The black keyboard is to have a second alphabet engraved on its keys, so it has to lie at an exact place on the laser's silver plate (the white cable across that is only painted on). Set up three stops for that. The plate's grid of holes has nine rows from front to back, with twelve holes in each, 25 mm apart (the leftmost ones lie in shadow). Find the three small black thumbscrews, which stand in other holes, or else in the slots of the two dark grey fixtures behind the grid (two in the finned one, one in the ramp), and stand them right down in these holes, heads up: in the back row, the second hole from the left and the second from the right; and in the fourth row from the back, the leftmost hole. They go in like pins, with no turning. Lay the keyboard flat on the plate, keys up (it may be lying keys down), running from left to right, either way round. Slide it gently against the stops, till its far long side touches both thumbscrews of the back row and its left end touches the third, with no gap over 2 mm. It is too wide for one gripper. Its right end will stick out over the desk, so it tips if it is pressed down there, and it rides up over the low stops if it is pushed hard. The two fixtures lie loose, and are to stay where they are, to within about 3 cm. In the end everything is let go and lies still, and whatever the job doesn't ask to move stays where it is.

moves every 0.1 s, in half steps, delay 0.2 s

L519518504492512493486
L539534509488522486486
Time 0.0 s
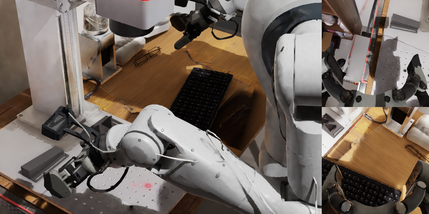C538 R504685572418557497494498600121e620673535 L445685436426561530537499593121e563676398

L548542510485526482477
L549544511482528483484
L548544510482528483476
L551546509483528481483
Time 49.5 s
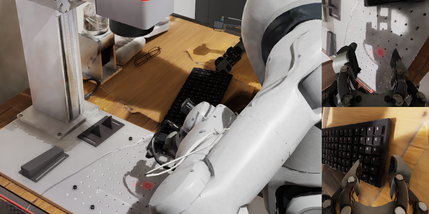C538 R543724589427562472515554583050e635660546 L499708467462578550579555474058e511632362

hold
R499498490
R498498480
R495500474
R494500475
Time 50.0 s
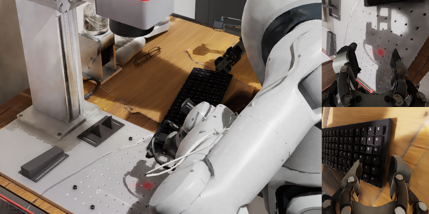C538 R543724587427563472515554583050e635660545 L499708467462578550579555474058e511632362

R488500461
R486500448
R484500440
R484500440
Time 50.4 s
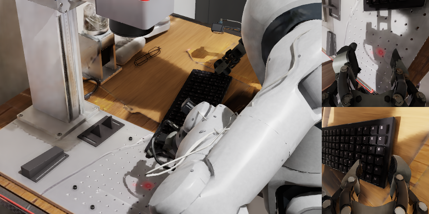C538 R541724580428563473516553583050e636661540 L499708467462578550579555474058e511632362

R483498442
R483498442
R489498463
R490500466
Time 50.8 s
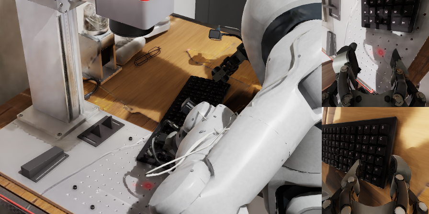C538 R539724571428564473516553583050e637661535 L499708467462578550579555474058e511632362

R490500466
R488500458
R493498473
R494498478
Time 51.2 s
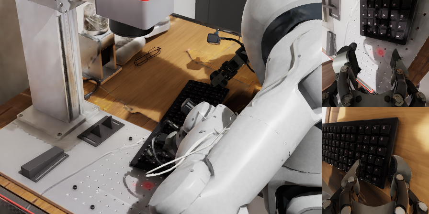C538 R537724566428563473515553583050e637661531 L499708467462578550579555474058e511632362

R493500480
R493500477
R493498480
R495498481
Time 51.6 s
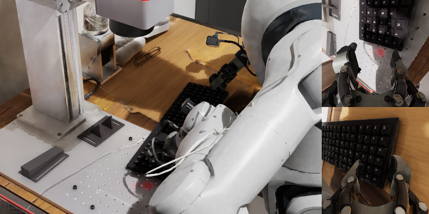C538 R536724563428563473515553583050e637661528 L499708467462578550579555474058e511632362

R494498483
R494498483
R495498485
R496498491
